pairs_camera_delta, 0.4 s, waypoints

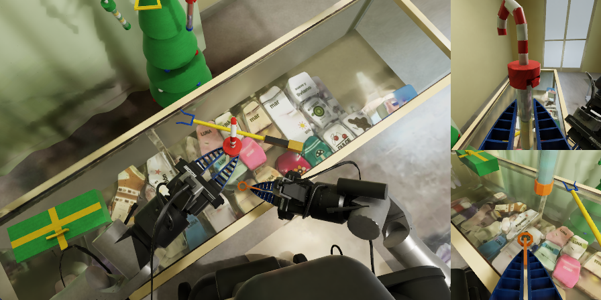R 82 105 856, -82 -9 57, 27 -93 24, 4. L 10 10 667, 71 -68 19, 70 69 -18, 22. Camera 910, 0 -25 -97

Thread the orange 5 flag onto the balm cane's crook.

R: position x=+3 y=-2 z=+2 rotation rx=-2.8 ry=-0.2 rz=+1.6 grip=-4 | L: position x=+1 y=+0 z=-2 rotation rx=+0.4 ry=+0.2 rz=+0.1 grip=-22
